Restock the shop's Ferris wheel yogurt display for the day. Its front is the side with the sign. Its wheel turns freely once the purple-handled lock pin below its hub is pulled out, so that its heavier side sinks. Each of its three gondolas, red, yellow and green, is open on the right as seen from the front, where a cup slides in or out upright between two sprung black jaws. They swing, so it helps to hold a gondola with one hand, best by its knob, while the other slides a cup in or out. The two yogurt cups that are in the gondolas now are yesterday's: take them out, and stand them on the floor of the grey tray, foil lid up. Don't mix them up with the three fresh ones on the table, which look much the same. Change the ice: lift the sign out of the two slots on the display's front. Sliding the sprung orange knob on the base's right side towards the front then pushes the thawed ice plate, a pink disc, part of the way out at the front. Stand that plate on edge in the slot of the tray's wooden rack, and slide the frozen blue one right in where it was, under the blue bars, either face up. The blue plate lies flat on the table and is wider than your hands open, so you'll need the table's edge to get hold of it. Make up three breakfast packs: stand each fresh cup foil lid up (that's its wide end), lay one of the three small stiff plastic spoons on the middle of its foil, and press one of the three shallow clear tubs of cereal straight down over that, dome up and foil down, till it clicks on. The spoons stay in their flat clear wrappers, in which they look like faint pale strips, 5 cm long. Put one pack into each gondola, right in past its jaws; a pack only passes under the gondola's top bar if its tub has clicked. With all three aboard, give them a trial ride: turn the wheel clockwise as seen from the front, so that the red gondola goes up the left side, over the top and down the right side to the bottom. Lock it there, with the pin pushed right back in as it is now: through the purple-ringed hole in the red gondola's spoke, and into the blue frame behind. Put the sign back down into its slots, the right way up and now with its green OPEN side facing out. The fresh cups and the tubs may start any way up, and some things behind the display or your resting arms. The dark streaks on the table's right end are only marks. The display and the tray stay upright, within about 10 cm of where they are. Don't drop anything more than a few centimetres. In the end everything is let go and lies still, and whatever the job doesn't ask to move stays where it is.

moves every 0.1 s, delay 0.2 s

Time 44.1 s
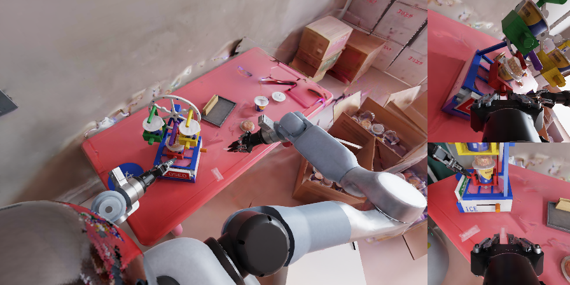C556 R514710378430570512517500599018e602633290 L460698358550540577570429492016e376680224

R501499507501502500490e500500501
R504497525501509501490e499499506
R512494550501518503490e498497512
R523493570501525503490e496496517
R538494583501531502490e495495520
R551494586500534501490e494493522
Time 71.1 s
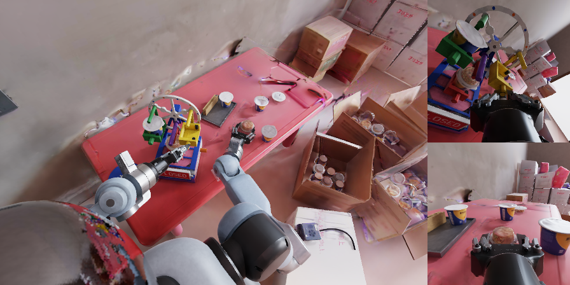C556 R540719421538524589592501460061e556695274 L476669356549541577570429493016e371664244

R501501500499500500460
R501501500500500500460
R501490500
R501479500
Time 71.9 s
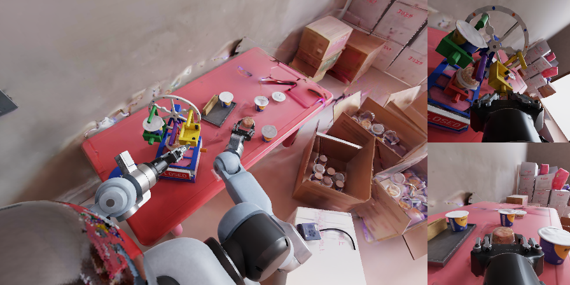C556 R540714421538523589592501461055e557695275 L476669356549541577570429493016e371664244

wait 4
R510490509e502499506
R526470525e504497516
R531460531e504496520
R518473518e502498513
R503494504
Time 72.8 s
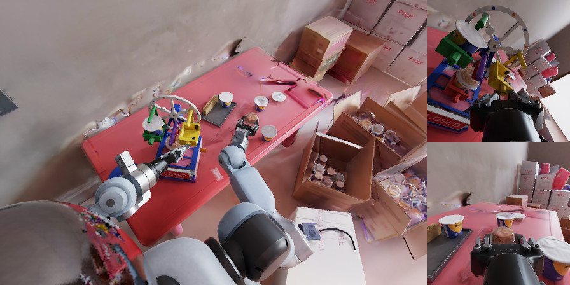C556 R547708427538524589592500461055e558694277 L476669356549541577570429493016e371664244

R498502500
R498501500
R498501500
R498501500
R498501500
R499501500
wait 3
R504493511
R509485521
R512485523
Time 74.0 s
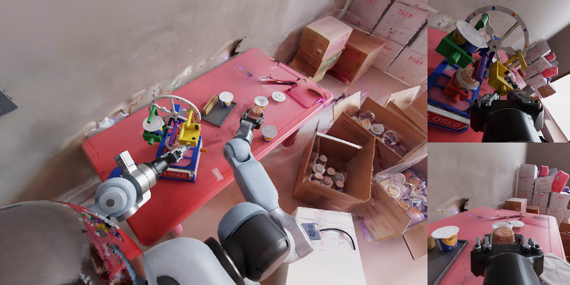C556 R549703430538524589592501461055e558693281 L476669356549541577570429493016e371664244

R510495517
R508502514
R508500514
R508499514
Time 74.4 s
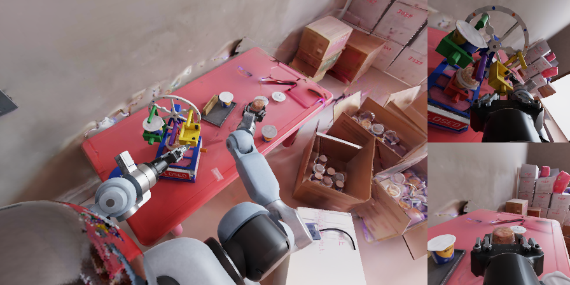C556 R552700437538524589592501461055e559692286 L476669356549541577570429493016e371664244

R507500512
R507499512
R507499513
R508499514
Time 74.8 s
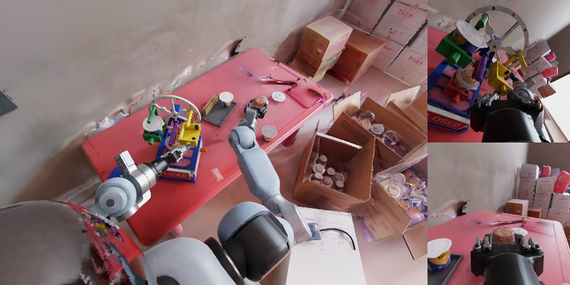C556 R555700442538524589592501461055e558691290 L476669356549541577570429493016e371664244

R507500512
R506500511
R505500510
R505500509
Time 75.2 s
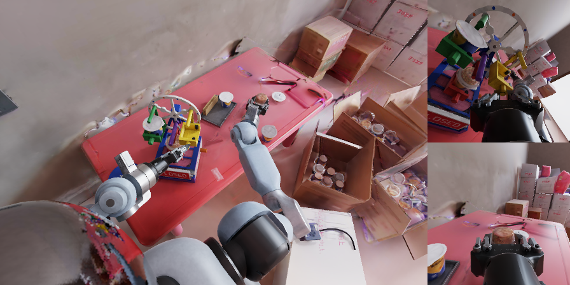C556 R557700447538524589592501461055e558690294 L476669356549541577570429493016e371664244

R503500506
R502502505
R502504505
R502503503
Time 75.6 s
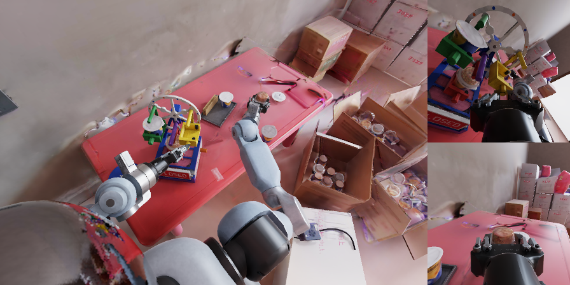C556 R558700450538524589592501460055e558690296 L476669356549541577570429493016e371664244

R501503501
R501503501
R501504501
R501505501
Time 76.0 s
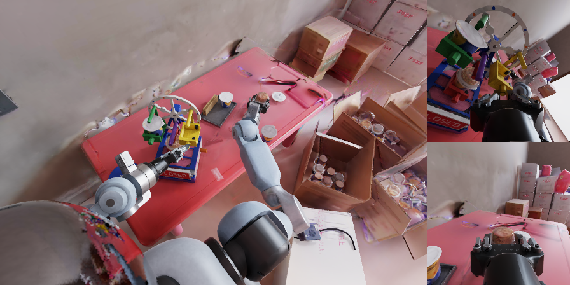C556 R559701451538524589592501461055e558689297 L476669356549541577570429493016e371664244

R500505501
R500506500
R500504500
R500504500
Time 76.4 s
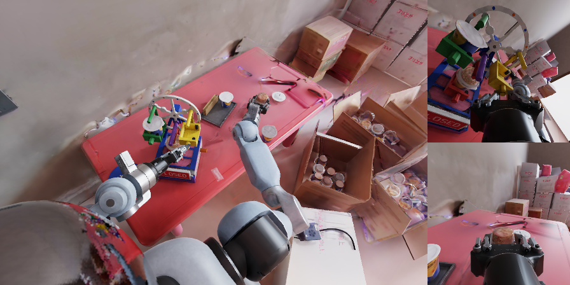C556 R559703451538524589592501460055e558690297 L476669356549541577570429493016e371664244

R500504500
R500506500
R500505500
R500507500
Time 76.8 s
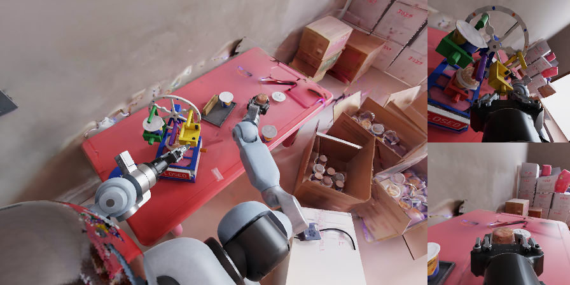C556 R559704451538523589592501460055e557690297 L476669356549541577570429493016e371664244

R500508500
R500509500
R500506500
R500506499
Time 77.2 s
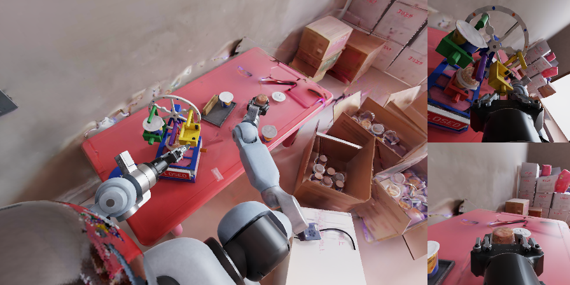C556 R559705451538523590592501460055e557690297 L476669356549541577570429493016e371664244

R499506499
R499506499
R500506499
R500506499
R499506499
R499506499
R500506499
R500507499
R499508499
R499508499
R499508498
R499508498
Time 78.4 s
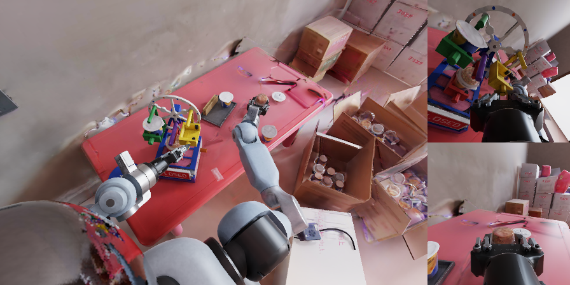C556 R559705451538522590592501460055e557690297 L476669356549541577570429493016e371664244

R499508498
R500508498
R500508498
R499508498
R499508498
R500494498
R500480498
R500481500
R501484502
R502493501
